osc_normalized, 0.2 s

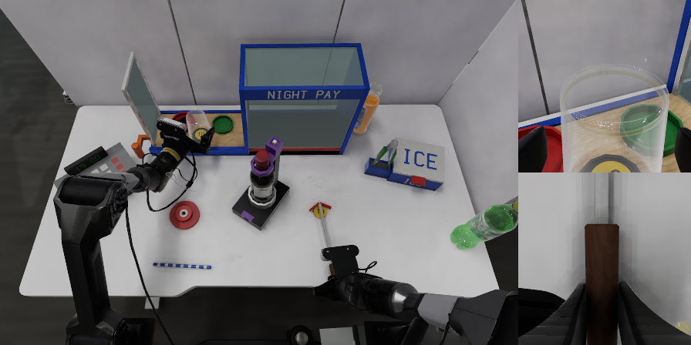R 131 -190 16, 22 4 -98, 14 -99 0, 20. L 550 190 85, 90 -37 -25, -38 -93 1, 87. Camera -4 -9 855, 47 2 -88, 2 -100 -1

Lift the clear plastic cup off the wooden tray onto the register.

[0.000, 0.000, 0.000, 0.000, 0.000, 0.000, 0.85, -0.003, 0.001, -0.003, 0.000, 0.000, 0.000, -0.77]
